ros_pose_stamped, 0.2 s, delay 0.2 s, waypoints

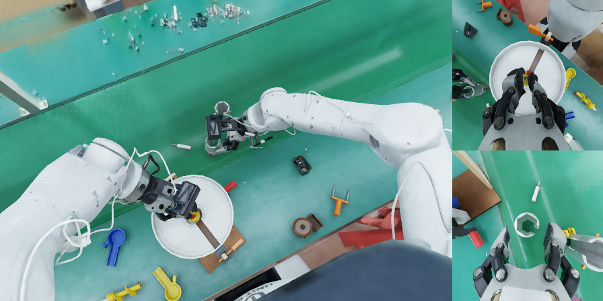R 519 -107 79, 21 68 -70, 95 -31 -2, 73. L 325 54 216, -54 -47 -70, -65 76 0, 6. Camera 216 4 910, 29 -14 -95, -44 -90 0
right_pose: {position: {x: 0.5187, y: -0.1068, z: 0.0788}, orientation: {x: -0.749, y: -0.539, z: -0.308, w: 0.232}}
right_gripper: {position: 0.0729}
left_pose: {position: {x: 0.3254, y: 0.0540, z: 0.2160}, orientation: {x: 0.321, y: -0.864, z: 0.135, w: 0.364}}
left_gripper: {position: 0.0063}

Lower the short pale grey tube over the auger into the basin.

right_pose: {position: {x: 0.5181, y: -0.1025, z: 0.0709}, orientation: {x: -0.746, y: -0.543, z: -0.304, w: 0.236}}
right_gripper: {position: 0.0741}
left_pose: {position: {x: 0.3249, y: 0.0547, z: 0.2138}, orientation: {x: 0.322, y: -0.865, z: 0.132, w: 0.363}}
left_gripper: {position: 0.0000}
